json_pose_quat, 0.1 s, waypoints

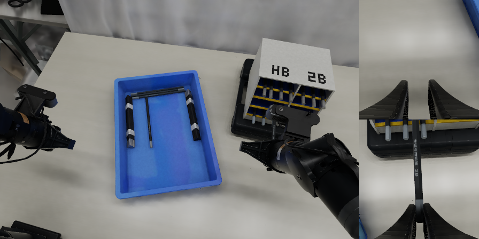R 322 -197 148, 41 -1 -91, -2 -100 0, 7. L 240 300 135, 26 0 -96, -4 -100 -1, 20. Camera 82 -42 654, 47 12 -87, 24 -97 0
{"right": {"position": [0.322, -0.197, 0.148], "rotation": [0.003, 0.977, -0.010, 0.211], "gripper": 0.007}, "left": {"position": [0.240, 0.300, 0.135], "rotation": [0.001, -0.991, 0.020, -0.132], "gripper": 0.020}}

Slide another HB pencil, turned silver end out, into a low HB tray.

{"right": {"position": [0.374, -0.201, 0.141], "rotation": [0.002, 0.977, -0.010, 0.214], "gripper": 0.000}, "left": {"position": [0.240, 0.299, 0.136], "rotation": [0.000, -0.991, 0.017, -0.132]}}
